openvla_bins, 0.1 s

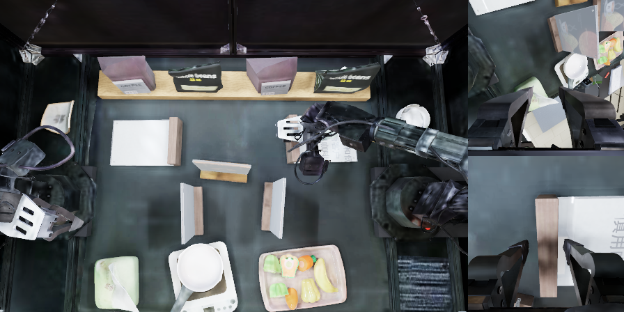R 162 -55 833, -14 13 98, 99 0 14, 40. L -302 117 568, 41 23 88, 87 20 -46, 33. Camera 865, 0 -14 -99

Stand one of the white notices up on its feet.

129 128 128 128 128 128 164 128 128 128 128 128 128 135
